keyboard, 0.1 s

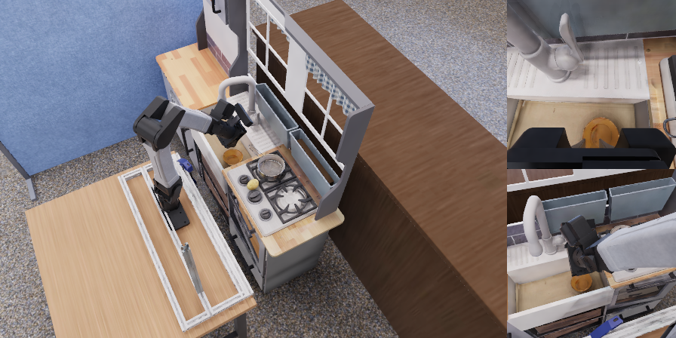R -78 1211 947, 45 80 40, 50 14 -85, 20. Camera 1209, 0 83 56, 100 0 0

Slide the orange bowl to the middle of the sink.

> f3
